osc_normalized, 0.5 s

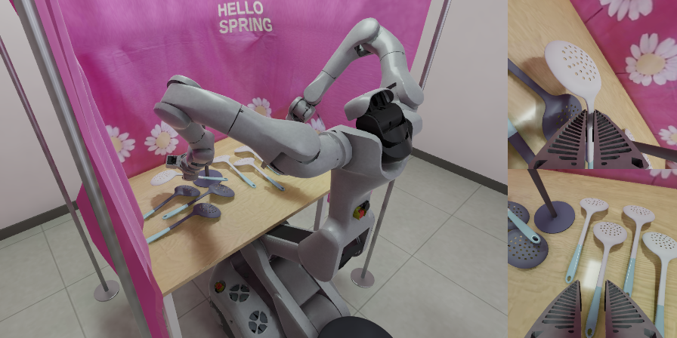R 490 -116 109, 42 12 -90, 27 -96 0, 43. L 646 217 111, 70 -13 -70, 54 -54 64, 10. Camera -391 696 897, 63 -53 -57, -64 -77 0

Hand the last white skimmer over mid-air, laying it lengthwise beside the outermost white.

[-0.047, 0.076, 0.060, -0.012, 0.065, 0.226, 0.27, -0.274, -0.370, 0.038, -0.003, 0.009, -0.204, 1.00]
